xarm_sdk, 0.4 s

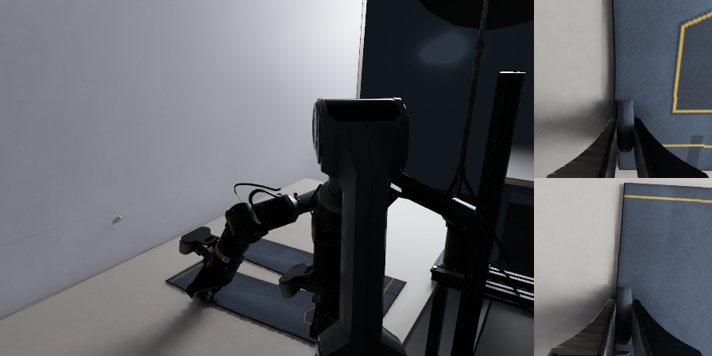R 421 123 16, 49 2 -87, 4 -100 0, 12. L 129 98 19, 0 0 -100, 7 -100 0, 12. Camera -127 648 513, 56 -77 -30, -81 -59 0
right.set_servo_cartesian([421.5, 123.2, 16.4, 179.9, -29.6, 2.6])
right.set_gripper_position(101)
left.set_servo_cartesian([129.0, 98.3, 19.2, 180.0, 0.1, 4.3])
left.set_gripper_position(99)

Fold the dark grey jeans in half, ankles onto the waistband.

right.set_servo_cartesian([421.4, 123.2, 16.3, 180.2, -29.7, 2.2])
right.set_gripper_position(0)
left.set_servo_cartesian([129.7, 99.2, 18.2, 179.6, -0.2, 3.7])
left.set_gripper_position(0)
